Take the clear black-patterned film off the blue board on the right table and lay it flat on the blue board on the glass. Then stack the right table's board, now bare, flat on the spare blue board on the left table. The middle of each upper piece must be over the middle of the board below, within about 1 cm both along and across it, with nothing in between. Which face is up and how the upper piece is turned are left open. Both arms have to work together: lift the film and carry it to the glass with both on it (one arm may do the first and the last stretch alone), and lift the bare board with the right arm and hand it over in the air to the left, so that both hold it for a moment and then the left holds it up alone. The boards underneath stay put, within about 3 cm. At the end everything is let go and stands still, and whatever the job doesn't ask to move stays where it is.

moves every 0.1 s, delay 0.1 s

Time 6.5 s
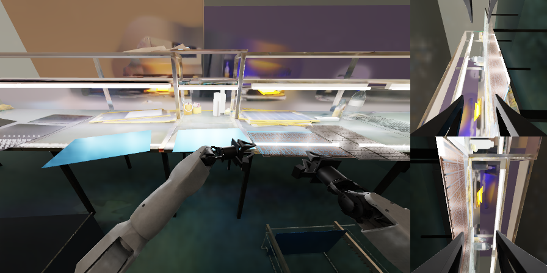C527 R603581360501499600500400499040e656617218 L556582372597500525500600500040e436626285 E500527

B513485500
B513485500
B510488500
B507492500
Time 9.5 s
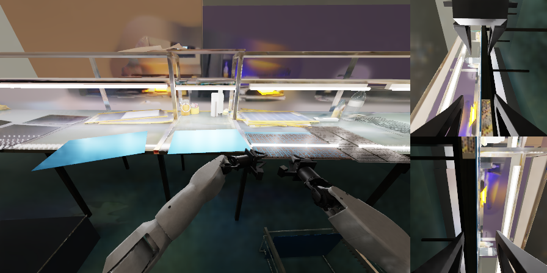C527 R601594382501500600500400500040e645623233 L571594382597500524500600499040e449626291 E500527

R500500500500500500460 L500500500499500500460
R500500500500500500476 L500500500500501500476
hold
hold
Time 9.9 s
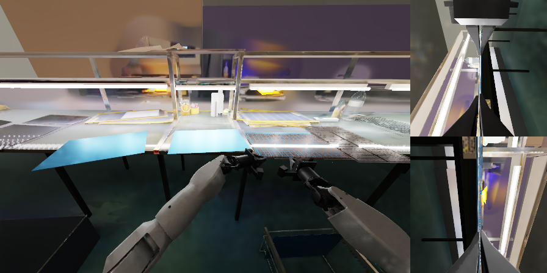C527 R601594383501500600500400500002e645623233 L571594382597500524500600499002e449625291 E500527

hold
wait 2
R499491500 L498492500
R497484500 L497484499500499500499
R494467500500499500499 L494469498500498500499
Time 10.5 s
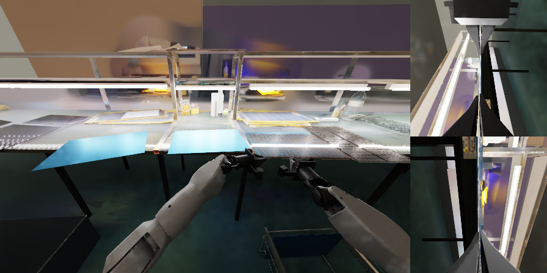C527 R601593383501501600500400501002e645622234 L571594382597501524500600499002e449625291 E500527

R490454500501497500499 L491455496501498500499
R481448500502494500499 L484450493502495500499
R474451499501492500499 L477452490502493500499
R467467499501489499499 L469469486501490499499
